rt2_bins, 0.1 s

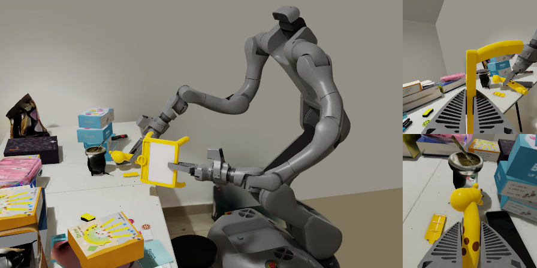R 659 -241 53, 66 -9 -75, -5 -100 7, 42. L 567 133 158, 74 -67 0, -66 -73 -21, 14. Base. Camera 1019 1694 881, -33 -88 -34, -94 35 0

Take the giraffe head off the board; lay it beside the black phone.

0 128 128 123 128 129 128 205 128 128 128 128 128 128 255 128 128 128
